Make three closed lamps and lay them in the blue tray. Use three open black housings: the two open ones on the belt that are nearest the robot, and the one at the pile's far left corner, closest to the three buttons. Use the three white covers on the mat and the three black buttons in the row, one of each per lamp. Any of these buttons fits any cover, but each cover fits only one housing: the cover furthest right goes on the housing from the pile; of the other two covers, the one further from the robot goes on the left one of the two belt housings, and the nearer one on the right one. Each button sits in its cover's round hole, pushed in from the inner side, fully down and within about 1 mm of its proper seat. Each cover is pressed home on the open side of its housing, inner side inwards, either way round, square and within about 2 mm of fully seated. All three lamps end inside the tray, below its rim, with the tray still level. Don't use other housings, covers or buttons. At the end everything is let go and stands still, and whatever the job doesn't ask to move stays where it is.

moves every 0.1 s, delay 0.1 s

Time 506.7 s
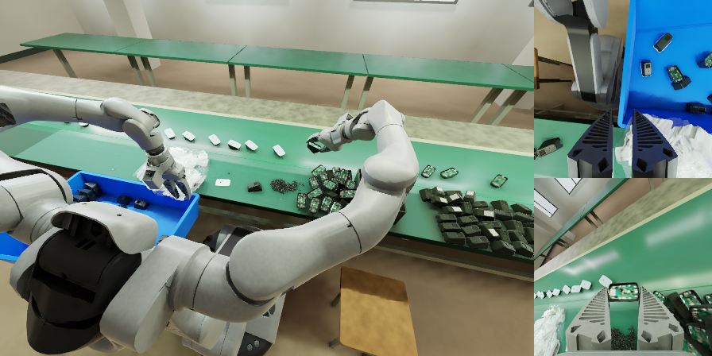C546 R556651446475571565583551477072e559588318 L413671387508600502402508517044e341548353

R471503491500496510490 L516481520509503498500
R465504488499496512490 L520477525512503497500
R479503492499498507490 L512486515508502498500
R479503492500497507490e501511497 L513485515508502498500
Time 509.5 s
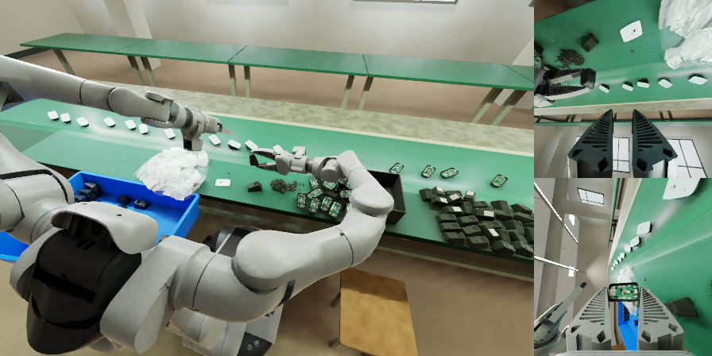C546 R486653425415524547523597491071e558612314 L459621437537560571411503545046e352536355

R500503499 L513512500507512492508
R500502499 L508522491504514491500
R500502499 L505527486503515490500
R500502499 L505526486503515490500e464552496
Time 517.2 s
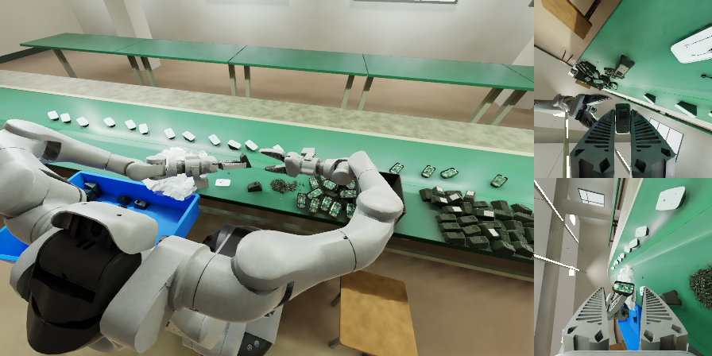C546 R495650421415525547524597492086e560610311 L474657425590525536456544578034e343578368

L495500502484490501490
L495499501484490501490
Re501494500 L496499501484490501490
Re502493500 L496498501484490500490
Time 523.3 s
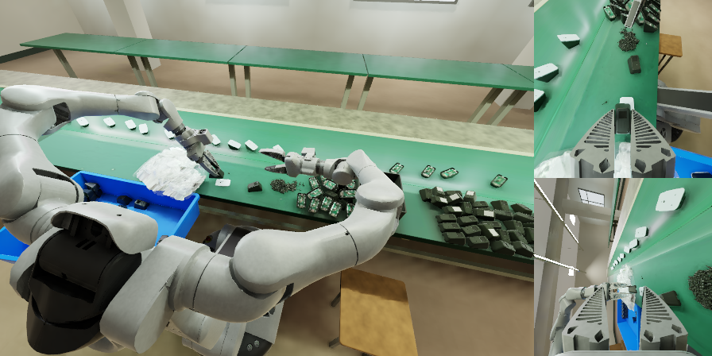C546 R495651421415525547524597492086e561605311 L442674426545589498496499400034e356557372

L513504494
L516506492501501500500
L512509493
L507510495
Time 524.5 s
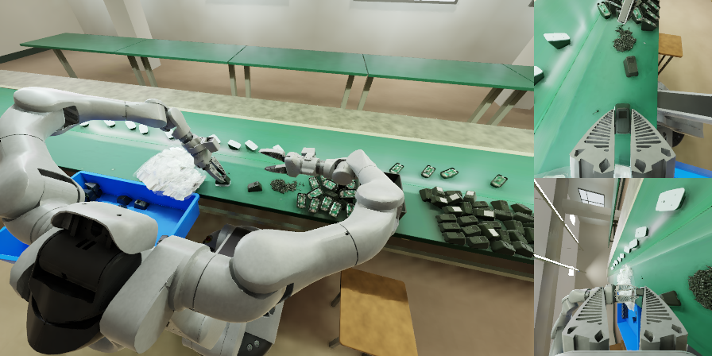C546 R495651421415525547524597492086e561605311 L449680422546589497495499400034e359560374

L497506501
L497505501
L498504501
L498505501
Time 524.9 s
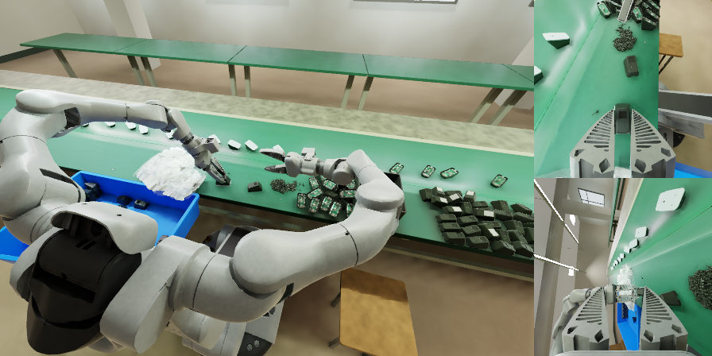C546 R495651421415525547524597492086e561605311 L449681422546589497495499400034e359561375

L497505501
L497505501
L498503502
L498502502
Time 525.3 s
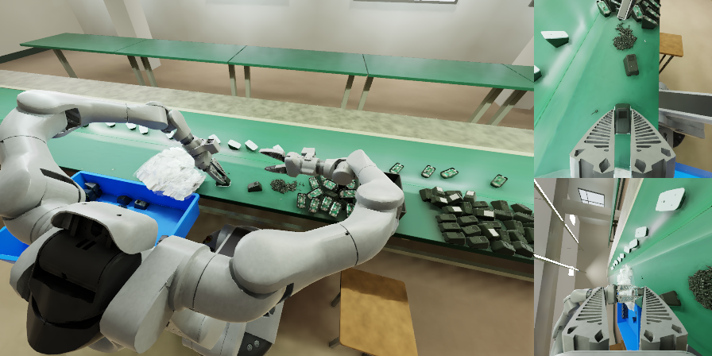C546 R495651421415525547524597492086e561605311 L449682422546589497495499400034e359562375

L498499502
L498497502
L498490502
L497483502
L490481502
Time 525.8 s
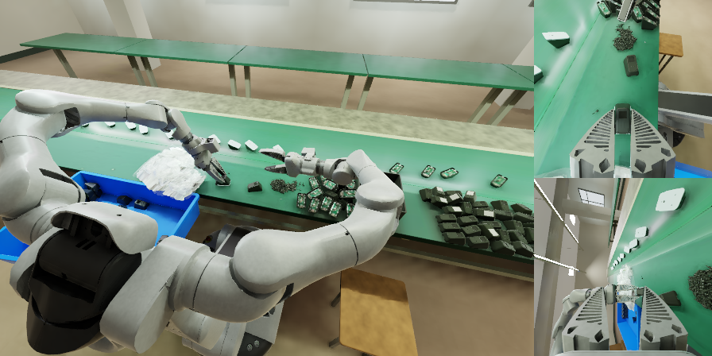C546 R495651421415525547524597492086e561605311 L448680422546589497495499400034e358561374

L483481502
L484488503
L490492503
L493496502
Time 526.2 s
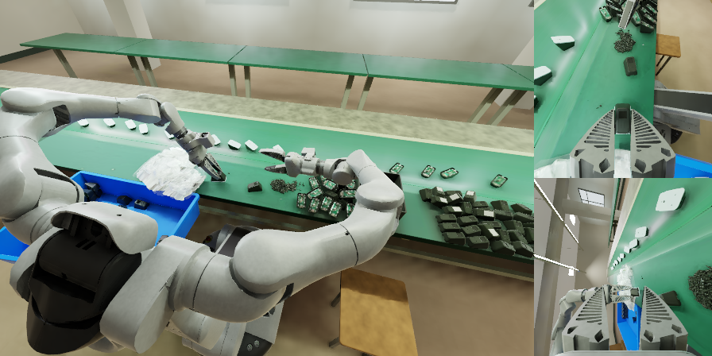C546 R495651421415525547524597492086e561605311 L444675423546589497495499400034e354559371

L494497501
L494497501
L495498501e494503498
L497499501e495504499
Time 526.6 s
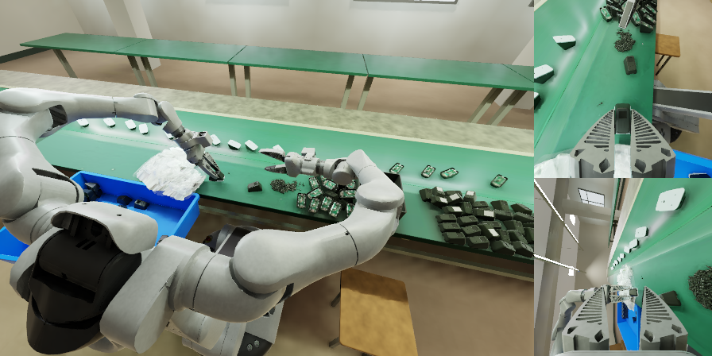C546 R495651421415525547524597492086e561605311 L442673423546589498495500400034e353559370

L498501500
L498501499
hold
hold
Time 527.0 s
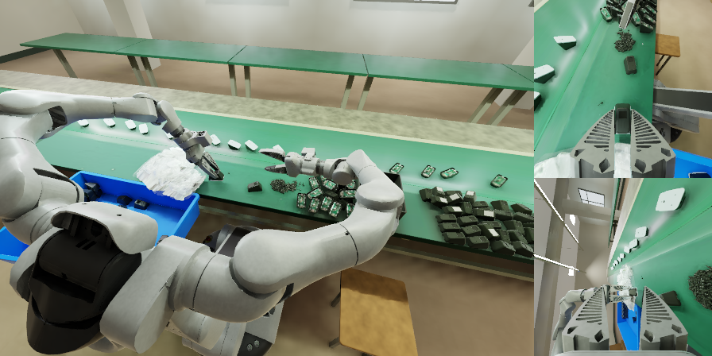C546 R495651421415525547524597492086e561605311 L442673423546589498495500400034e352559370

hold
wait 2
L500498498501502501490
L499497496502505502490
L499493491504510504490
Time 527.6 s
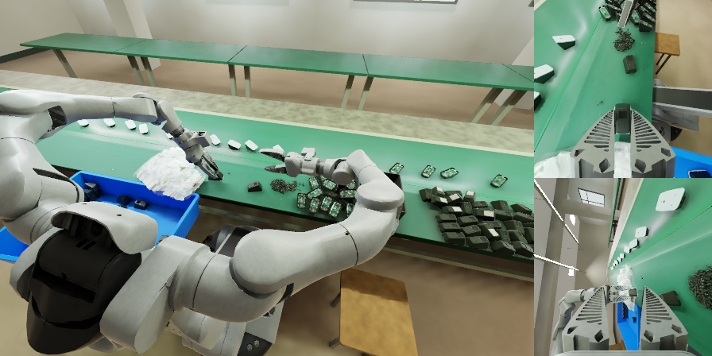C546 R495651421415525547524597492086e561605311 L441673422545589498494500400034e352559370

L500491487506514506490
L502488485507517507490
L501487485507517508490
L501487485507517508490
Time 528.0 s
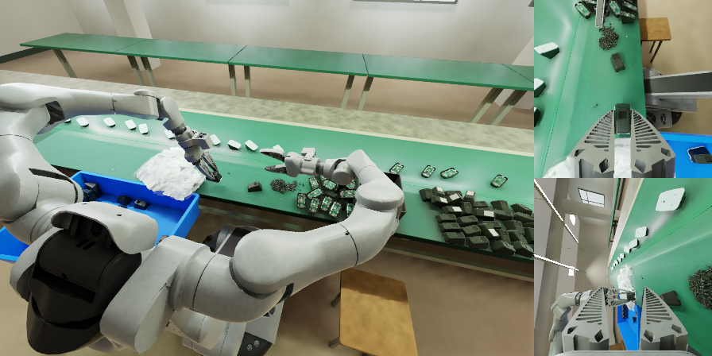C546 R495651421415525547524597492086e561605311 L440670418536593497474507404034e354555369

L501487484507518508490
L500488484507518507490e505489497
L500488484507518507490e504490497
L501488483506518507490
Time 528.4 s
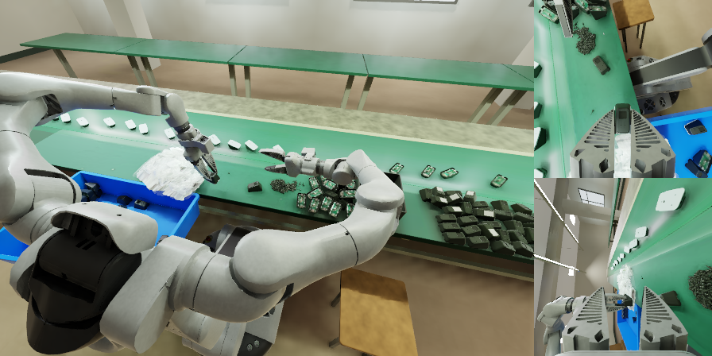C546 R495651421415525547524597492086e561605311 L439666412524597499451511414034e357549368

L501487484507518508490
L501487485507518508490
L500488484507518508490
L499489484507518508490
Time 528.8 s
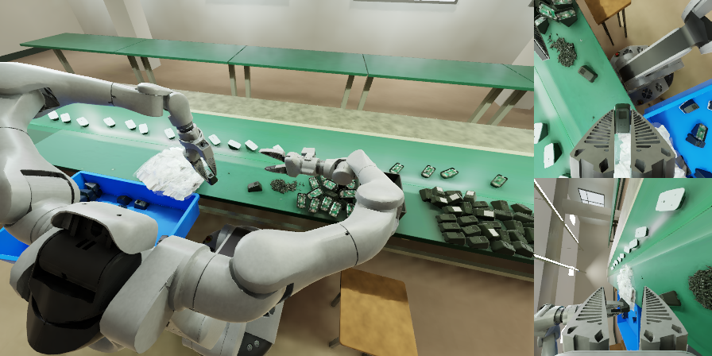C546 R495651421415525547524597492086e561605311 L439661406514599503430512429034e360543366

L499489483507518508490
L499488484507518508490
L499488484507518508490
L499488484507518508490e517474484
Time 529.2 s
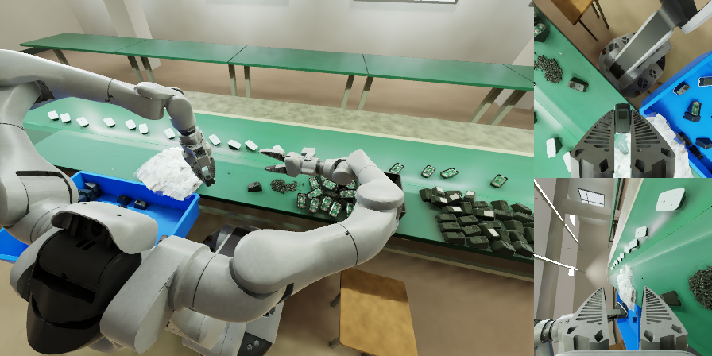C546 R495651421415525547524597492086e561605311 L438656400504599511414509449034e363537362

L500488484507518508490e519472482
L497489485506518508490
L494493484505518507490
L483504482500516506490
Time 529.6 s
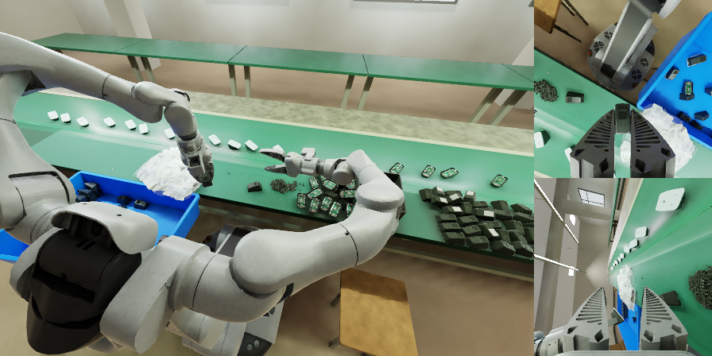C546 R495651421415525547524597492086e561605311 L438652394498598519404503473034e368529357

L474512481495515505490e490497491
L481510487495510503490e494495491
L484508490495509501490
L477515488494510502490
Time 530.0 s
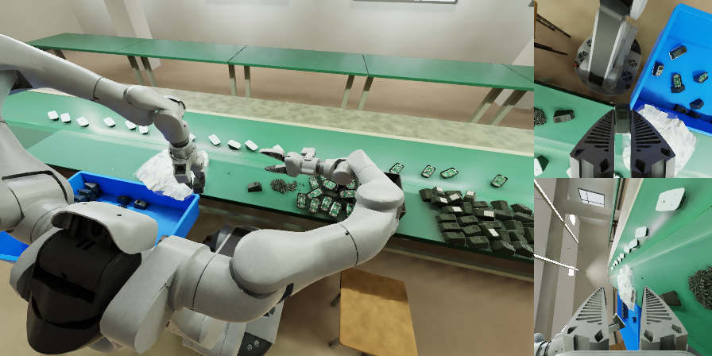C546 R495651421415525547524597492086e561605311 L429656388494599515401496490034e365528354

L474518485492511502490e488505499
L474518484492511502490e492503498
L475516487492511502490
L476516486492510502490
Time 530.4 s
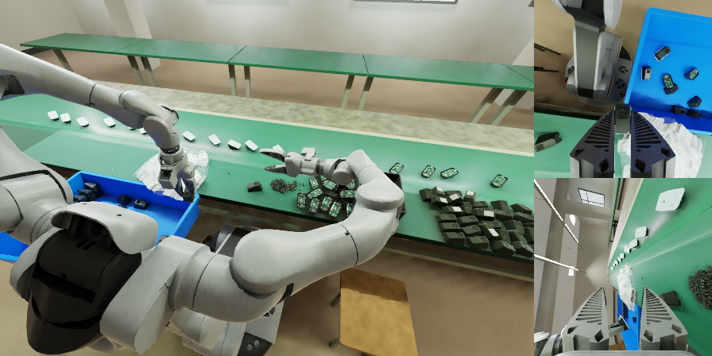C546 R495651421415525547524597492086e561605311 L419663383492600506401492506034e361530355

L474517485492510502490
L472519484491511502490e494509505
L473519484491510502490e496509506
L474518484491510502490
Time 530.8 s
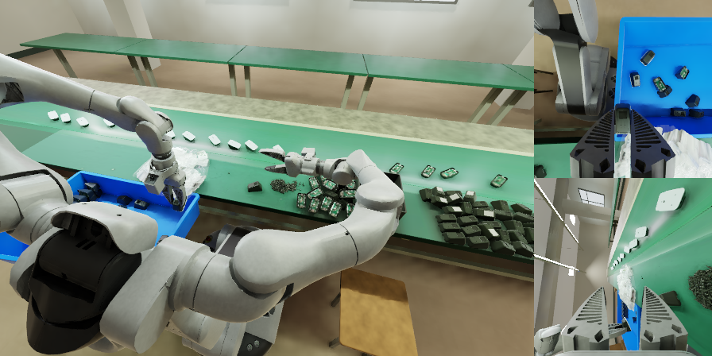C546 R495651421415525547524597492086e561605311 L408670378489599497403490522034e357535357

L473519483491511502490
L473519483491510502490
L473520482491510502490
L473520482491510502490
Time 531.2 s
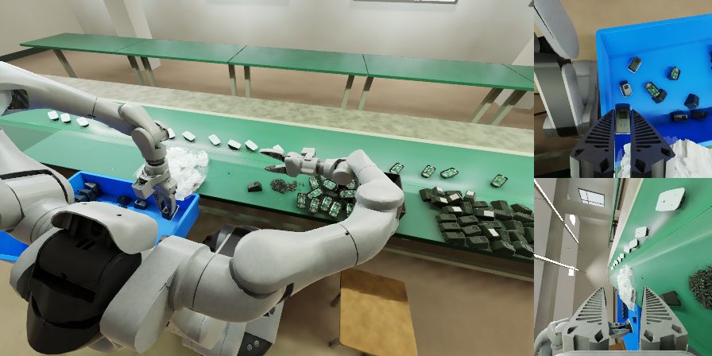C546 R495651421415525547524597492086e561605311 L397677373485598488408490537034e355540360

L473519482491510503490
L472519482490510503490e493524512
L471520481490510503490e491527512
L472521481490510502490
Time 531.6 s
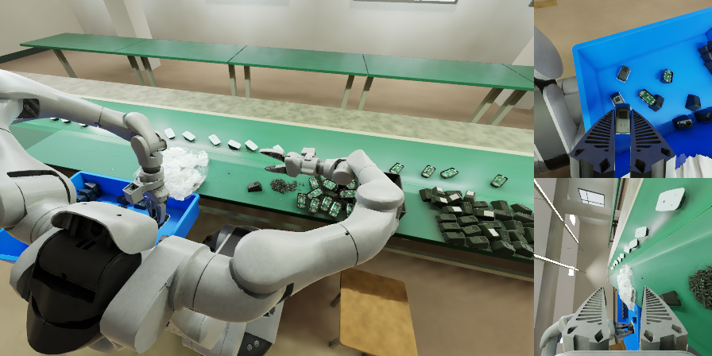C546 R495651421415525547524597492086e561605311 L387685368479596480415492552034e354547364

L472520481491510502490
L472520481491510502490
L474518481491510502490
L476522483491509502490
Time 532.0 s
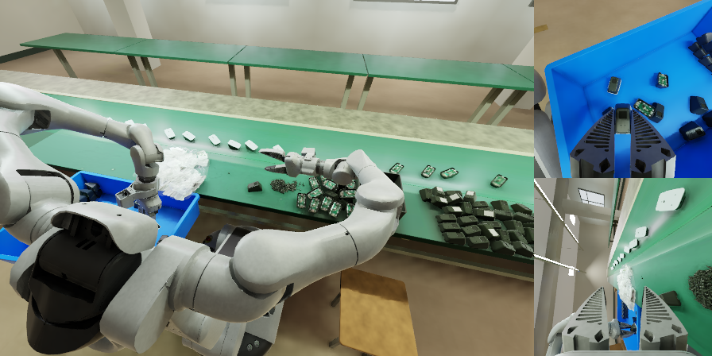C546 R495651421415525547524597492086e561605311 L376693362472592474424495564034e352556368

L479526484492507502490
L485519486494504502490
L493518490496502501490
L497519495
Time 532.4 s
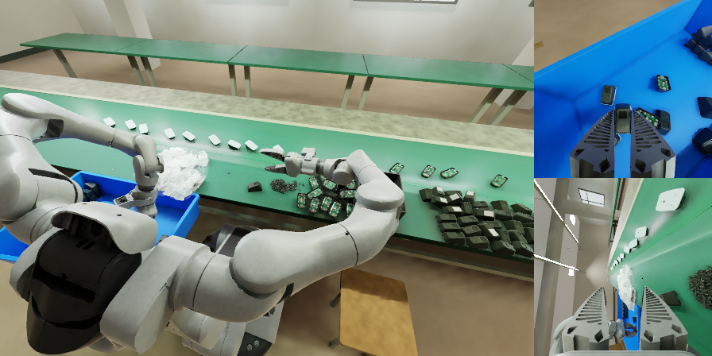C546 R495651421415525547524597492086e561605311 L369701359468590469430499571034e353563372

L497520494
L499512495
L500510496
L500510499
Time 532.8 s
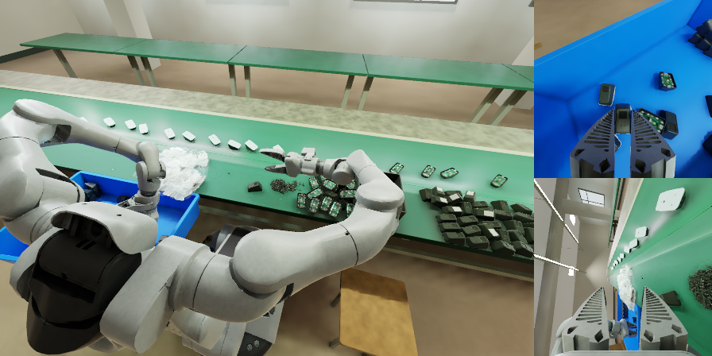C546 R495651421415525547524597492086e561605311 L369707358467589469430500572034e354568374

L500510498
L500508498
L500506498
L500505498
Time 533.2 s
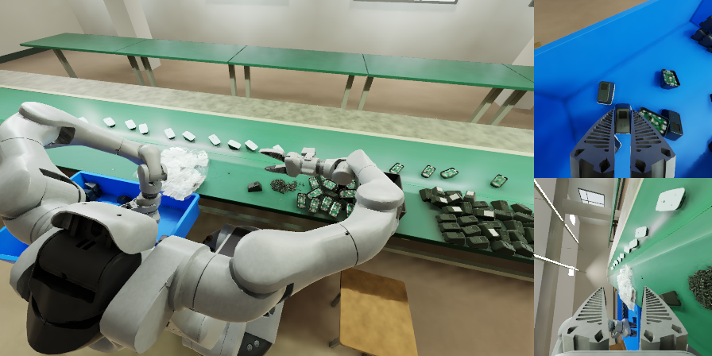C546 R495651421415525547524597492086e561605311 L369710358467589469430500572034e355570375

L500505498e507500504
L500506499e508500504
L499503500
L499502500
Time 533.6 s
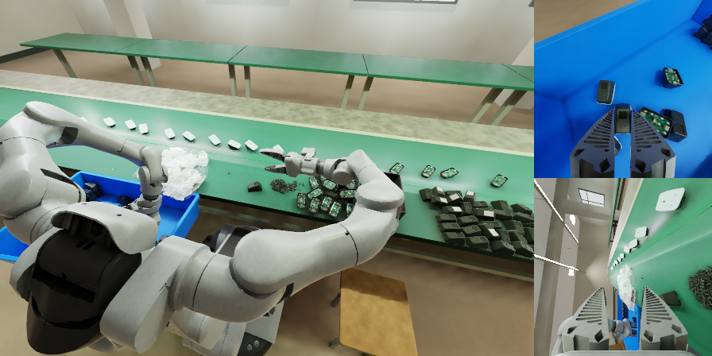C546 R495651421415525547524597492086e561605311 L369712358467589469430500572034e356570376

L499503498
L500503498
L500502499
hold
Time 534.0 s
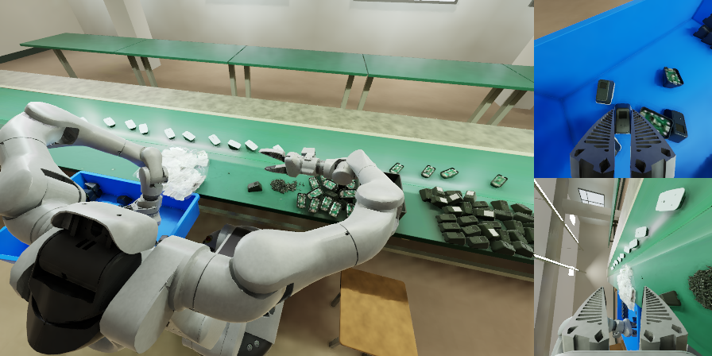C546 R495651421415525547524597492086e561605311 L369713358467589469430500572034e356571376

hold
hold
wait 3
L500499499500500500514
L500499499500500500511
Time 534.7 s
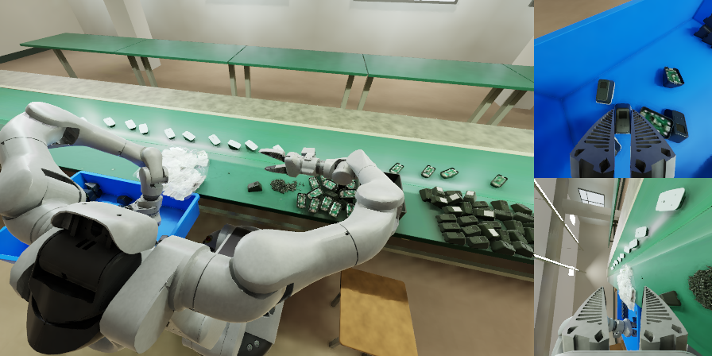C546 R495651421415525547524597492086e561605311 L369713357467589468430500571035e357571376

L500500499500500500509
hold
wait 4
L500495500
L500491500
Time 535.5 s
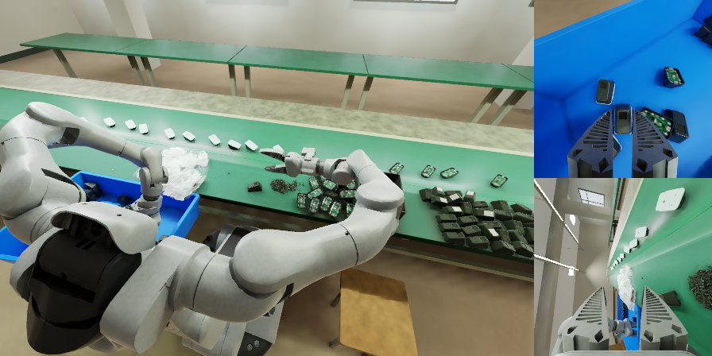C546 R495651421415525547524597492086e561605311 L369713357467589468430500571044e356570376

L501482500
L500474500
L501471501
L502471502
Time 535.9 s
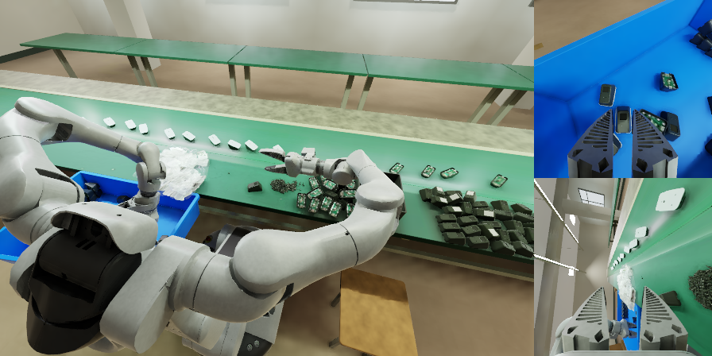C546 R495651421415525547524597492086e561605311 L369706357467589468430500571044e355566374

L502477502
L502484502
L501492500
L500497500
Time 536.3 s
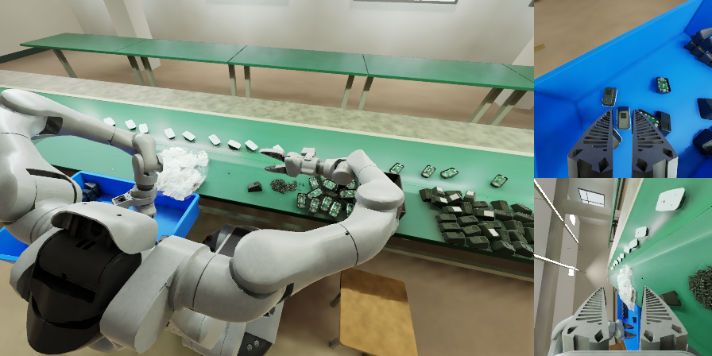C546 R495651421415525547524597492086e561605311 L369698357468589468430500571044e354560371

hold
hold
hold
hold
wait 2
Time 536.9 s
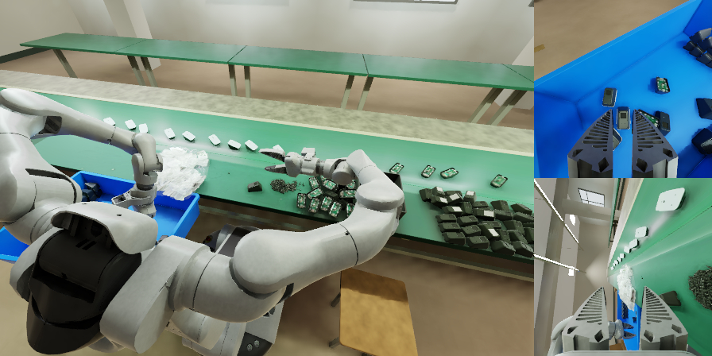C546 R495651421415525547524597492086e561605311 L369698357467589468430500571044e354559371

L502493501501501501500
L503487502
L506476506502500503500
L507467509502500505500
L508462513503501505500
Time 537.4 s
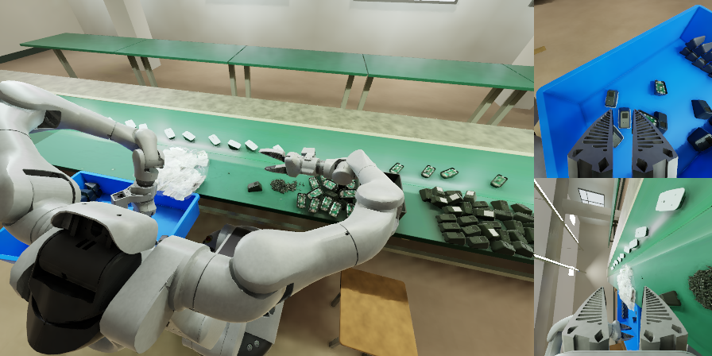C546 R495651421415525547524597492086e561605311 L371691357465588468430498571044e358554371

L507462513503501505500
L504471511502501504500
L502480509502501503500
L501490505
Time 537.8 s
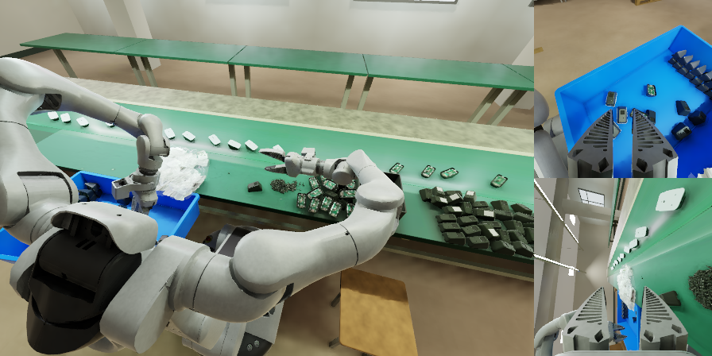C546 R495651421415525547524597492086e561605311 L374678360460587470431492572044e366544369

L499496503
hold
hold
hold
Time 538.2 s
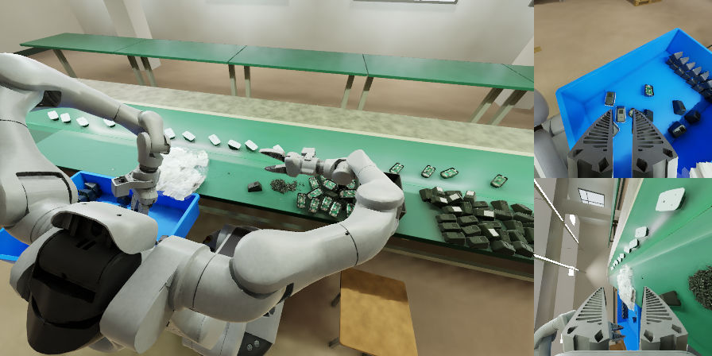C546 R495651421415525547524597492086e561605311 L374676361459587471431491572044e368542368

hold
hold
hold
hold
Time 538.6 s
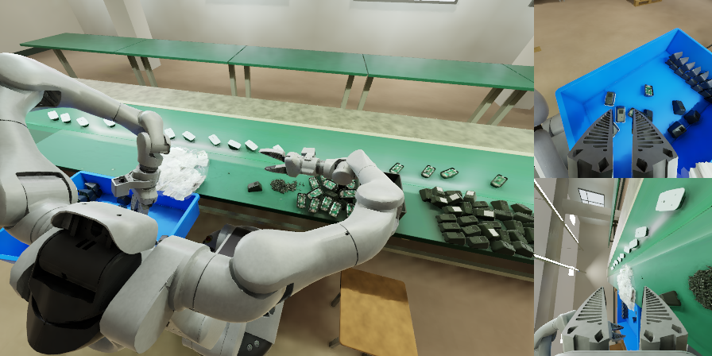C546 R495651421415525547524597492086e561605311 L374676361459587471431491572044e368542368

hold
hold
hold
hold
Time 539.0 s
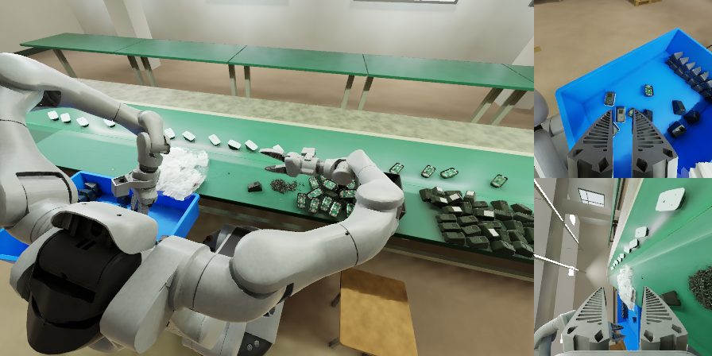C546 R495651421415525547524597492086e561605311 L374676361459587471431491572044e368542368

hold
hold
hold
hold
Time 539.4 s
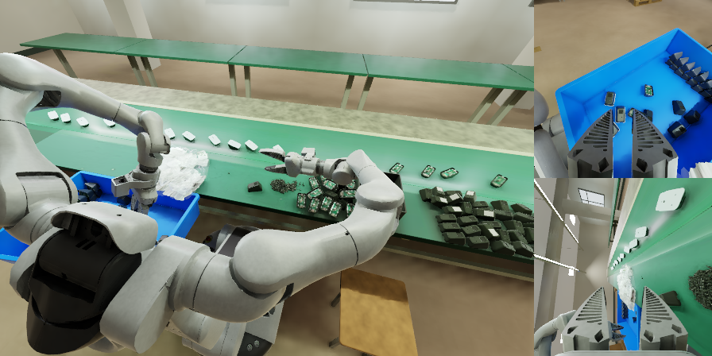C546 R495651421415525547524597492086e561605311 L374676361459587471431491572044e368542368

done
